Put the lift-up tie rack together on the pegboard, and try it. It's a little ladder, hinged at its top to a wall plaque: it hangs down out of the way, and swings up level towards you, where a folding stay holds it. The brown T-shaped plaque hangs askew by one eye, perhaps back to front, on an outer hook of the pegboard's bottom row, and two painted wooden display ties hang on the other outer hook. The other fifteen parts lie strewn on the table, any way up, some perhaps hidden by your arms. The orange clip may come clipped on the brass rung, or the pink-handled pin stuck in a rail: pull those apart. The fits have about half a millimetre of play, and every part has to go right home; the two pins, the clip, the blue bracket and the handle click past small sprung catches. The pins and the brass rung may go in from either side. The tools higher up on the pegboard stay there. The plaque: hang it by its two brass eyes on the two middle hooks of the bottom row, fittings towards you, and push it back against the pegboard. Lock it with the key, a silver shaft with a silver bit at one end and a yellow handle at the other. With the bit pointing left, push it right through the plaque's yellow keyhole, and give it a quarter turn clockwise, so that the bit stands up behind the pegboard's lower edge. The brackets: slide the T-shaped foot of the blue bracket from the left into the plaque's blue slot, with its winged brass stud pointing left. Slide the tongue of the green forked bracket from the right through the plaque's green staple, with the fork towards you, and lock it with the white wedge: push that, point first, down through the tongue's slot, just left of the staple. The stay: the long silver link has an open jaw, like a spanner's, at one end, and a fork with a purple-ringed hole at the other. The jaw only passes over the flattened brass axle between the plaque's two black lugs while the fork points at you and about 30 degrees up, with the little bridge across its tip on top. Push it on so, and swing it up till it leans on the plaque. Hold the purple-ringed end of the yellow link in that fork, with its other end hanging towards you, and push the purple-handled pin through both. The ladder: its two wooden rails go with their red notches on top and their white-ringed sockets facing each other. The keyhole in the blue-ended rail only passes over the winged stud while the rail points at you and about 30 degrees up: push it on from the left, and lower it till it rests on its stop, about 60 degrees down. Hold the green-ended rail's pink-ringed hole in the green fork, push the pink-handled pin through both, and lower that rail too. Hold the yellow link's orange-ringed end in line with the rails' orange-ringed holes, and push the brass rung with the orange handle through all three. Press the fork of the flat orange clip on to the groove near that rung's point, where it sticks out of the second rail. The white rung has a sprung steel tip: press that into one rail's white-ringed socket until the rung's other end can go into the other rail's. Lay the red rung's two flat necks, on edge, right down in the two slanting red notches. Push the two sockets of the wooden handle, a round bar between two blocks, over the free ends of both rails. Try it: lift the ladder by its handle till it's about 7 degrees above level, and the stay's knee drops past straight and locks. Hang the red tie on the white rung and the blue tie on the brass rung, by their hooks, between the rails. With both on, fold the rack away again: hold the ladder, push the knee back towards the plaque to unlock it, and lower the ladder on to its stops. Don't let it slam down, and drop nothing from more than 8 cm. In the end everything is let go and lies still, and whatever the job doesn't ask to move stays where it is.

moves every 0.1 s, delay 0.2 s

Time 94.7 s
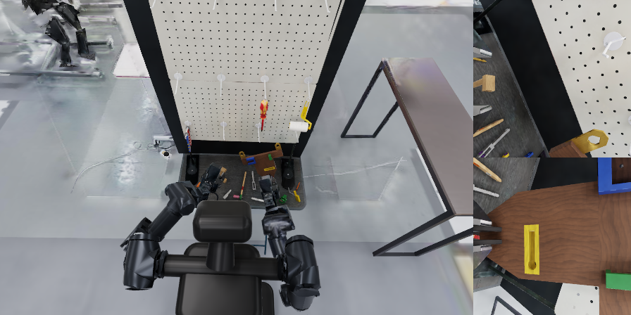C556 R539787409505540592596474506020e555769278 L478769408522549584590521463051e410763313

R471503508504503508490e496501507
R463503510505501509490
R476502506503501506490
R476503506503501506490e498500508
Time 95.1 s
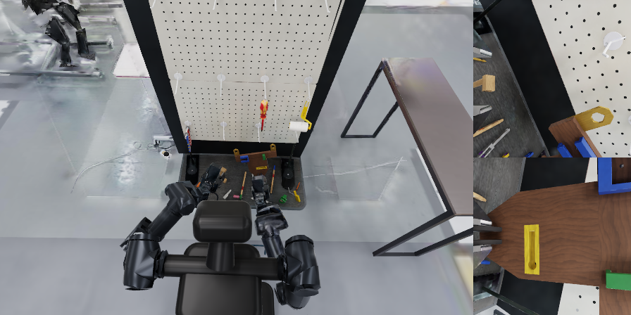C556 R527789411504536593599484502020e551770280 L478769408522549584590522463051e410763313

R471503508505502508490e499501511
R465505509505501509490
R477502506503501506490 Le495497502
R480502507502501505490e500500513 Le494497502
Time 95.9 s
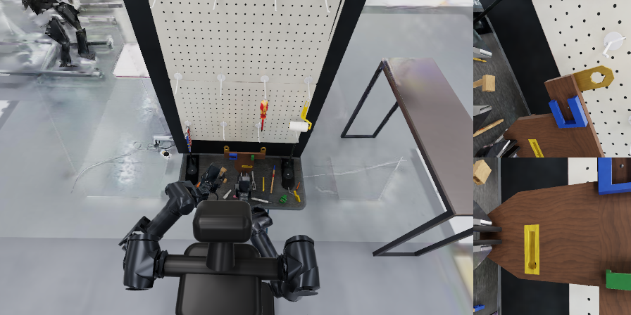C556 R508792416502528596600502497020e546770287 L478769408522549584590522463051e408762314

R492499507e511499516
R495499508502500501490e518499520
R497496510503499500490
R497499508
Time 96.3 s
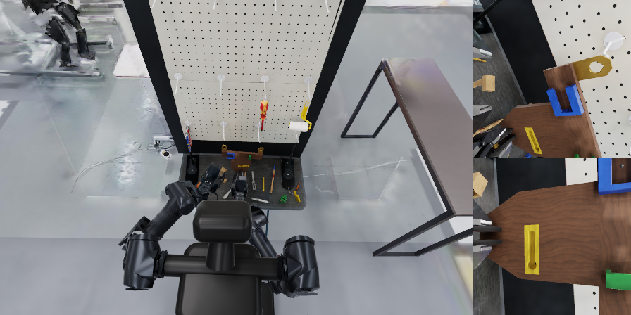C556 R505792418502527596600506497020e546770291 L478769408522549584590522463051e408762314

R497498507e509498515
R498498507e514497517
R500497508
R501498505
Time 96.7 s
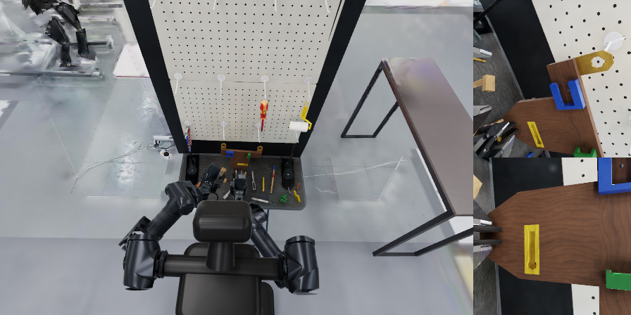C556 R504792420501527596600507497020e550769296 L478769408522549584590522463051e408762314

R501498503e505499506
R500498502e505499505
R501498502
R501498501
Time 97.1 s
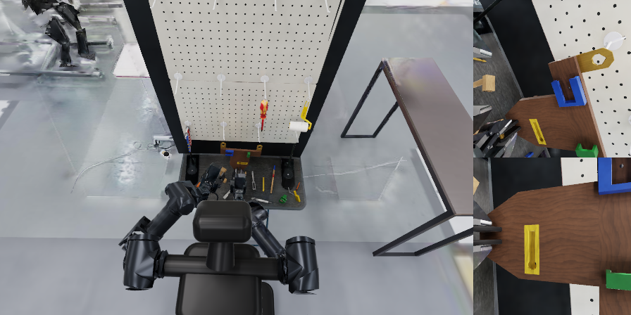C556 R503792421501527596600507497020e552769298 L478769408522549584590522463051e408762314

R502499501
R501499501
R501499501
R501499501
R501499501
R501499501
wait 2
R501499503
R500498506501500501490
R500498509
R500498511e510495519
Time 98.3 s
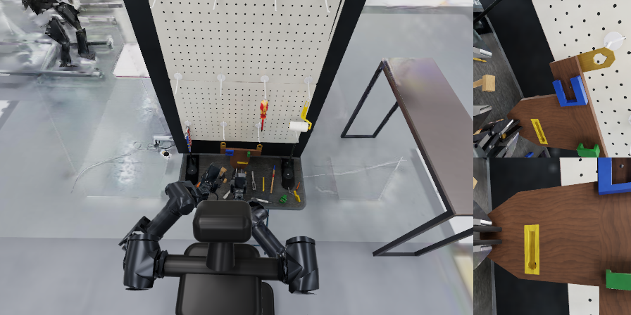C556 R504792422501526597600507497020e553768300 L478769408522549584590522463051e408762314

R500497512e513494522
R501496512
R499499511
R499503510
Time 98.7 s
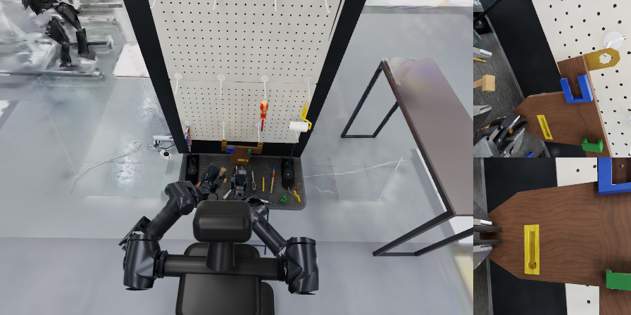C556 R504791427501525597600507497020e555767306 L478769408522549584590522463051e408762314

R498503511e504494517
R499503513e505493520
R502501518
R502500520500500498490
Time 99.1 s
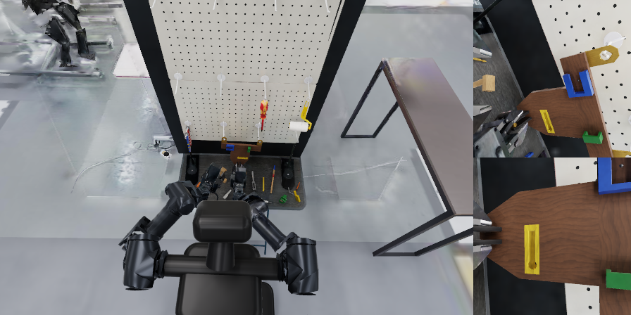C556 R504793431501526597600508497020e555765311 L478769408522549584590522463051e408762314

R502498523500500498490
R502497525500500498490e498489525
R503496525e499487526
R503496523501500497490
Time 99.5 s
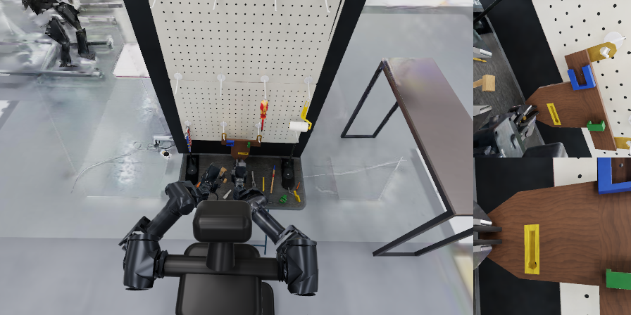C556 R505793439502526596600506497020e554762318 L478769408522549584590522463051e408762314

R502497516
R499498512
R499498511
R500498511500500499490e501491514
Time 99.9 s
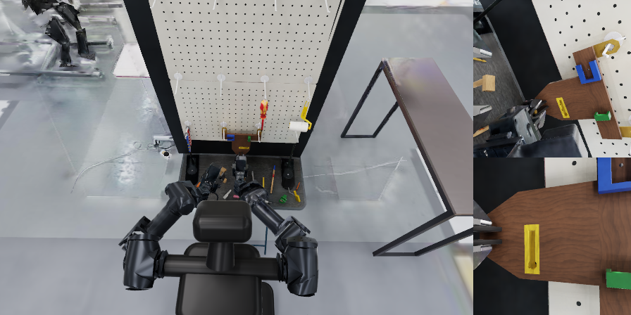C556 R506793446503525597600503496020e553759325 L478769408522549584590522463051e408762314

R500497510e503490514
R501497509
R501498507
R499502504
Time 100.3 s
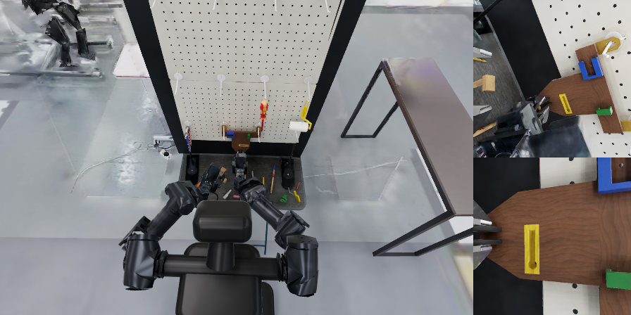C556 R507792450503525597600502496020e553756329 L478769408522549584590522463051e408762314

R498503503
R499503502e502495507
R499503501e503495507
hold
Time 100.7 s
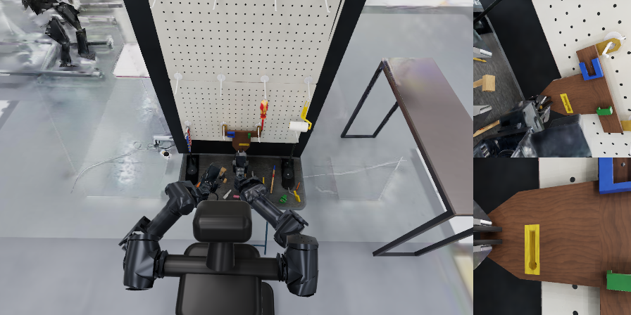C556 R506793451503526597600503496020e552755330 L478769408522549584590522463051e408762314

hold
hold
hold
R501500501500500499514
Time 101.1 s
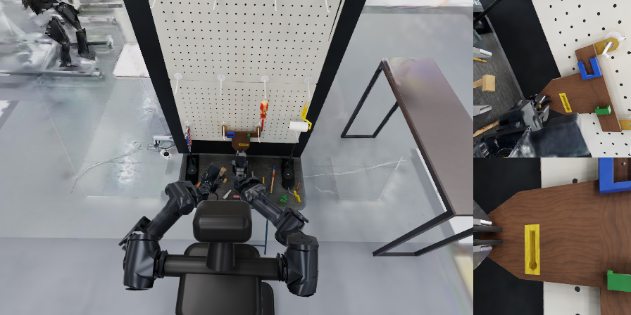C556 R506793451503525597600502497020e553754331 L478769408522549584590522463051e408762314

R501500500499500499506
R501500500499500500514
R500502499498500500509
R500502496498500500511
R500499494499500500506e509497502
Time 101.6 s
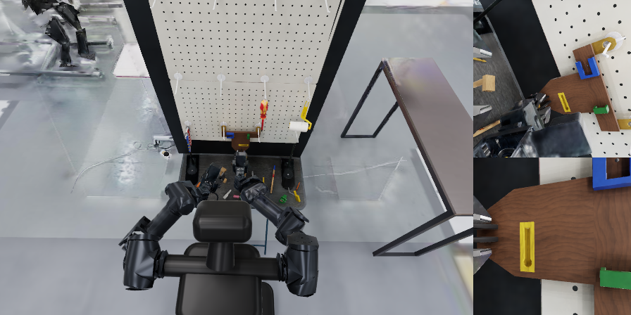C556 R507793452503527596600501496034e554754332 L478769408522549584590522463051e408762314

R500499486e515500498
R498496480
R502499473499498500500
R507504468498496500500
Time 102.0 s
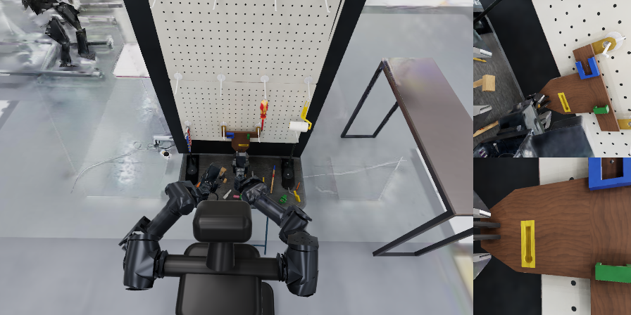C556 R507791448504526596600502495039e559754330 L478769408522549584590522463051e408762314

R518509468497494499500
R523512470496493498500
R522512475496494498500
R522512476497493498495
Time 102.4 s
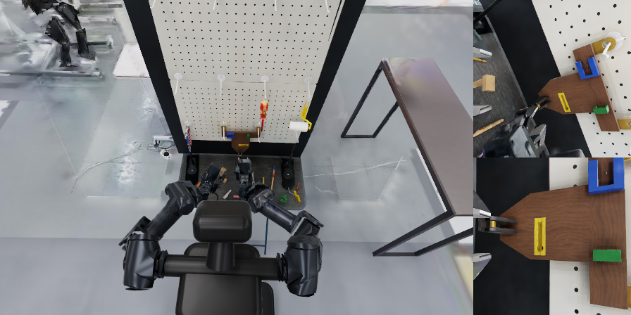C556 R513792436497529596600501503039e571755324 L478769408522549584590522463051e408762314

R524513475497491499495
R529516475496492498500
R530516478496493498500
R530516480496492499500
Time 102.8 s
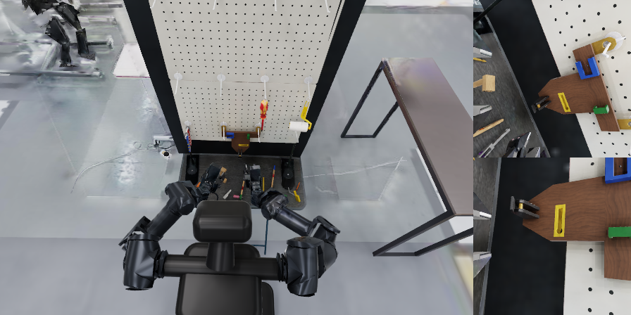C556 R522795428487533594599499513035e585752317 L478769408522549584590522463051e408762314

R531517480496493498500
R533517483497494498500
R532517485497493499500
R535519485496493498500
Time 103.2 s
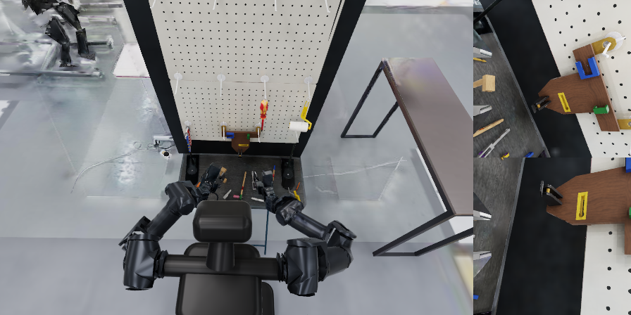C556 R533800421478536591597499524035e596747311 L478769408522549584590522463051e408762314

R524513490497497498500e510496487
R523513491497497498500e508497488
R524515487497494500500
R535519486497494498500
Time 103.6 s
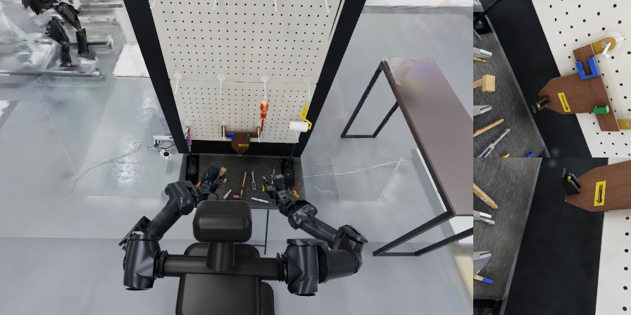C556 R543804417471539587595499532035e602742306 L478769408522549584590522463051e408762314

R524514491497497498500
R523513491497496499500
R525514488497493500500
R537519486496495498500
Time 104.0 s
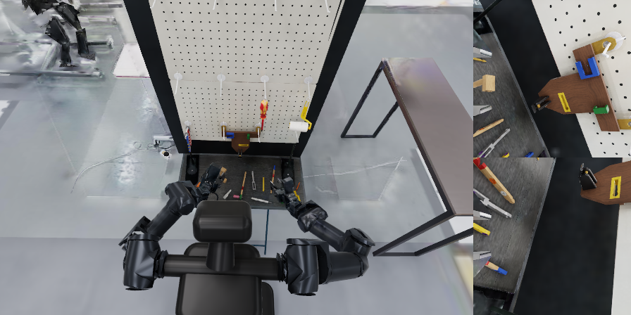C556 R552808414464542584592499540035e605740303 L478769408522549584590522463051e408762314

R523513490497497498500
R522513490498496498500
R526515488498494499500
R536520485496494498500
